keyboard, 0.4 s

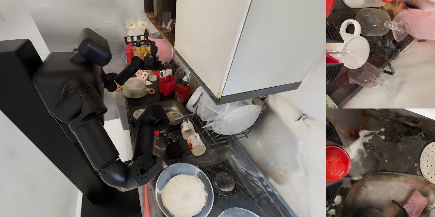R -59 764 620, -18 92 34, 89 0 45, 53. L -2 619 1190, 38 60 71, 93 -22 -31, 33. Camera 837, 0 67 74, 100 0 0

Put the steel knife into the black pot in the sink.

R> d12 f1 w13 k2 q13 l5 x19 L> d13 f30 w25 i1 q1 j1 x1
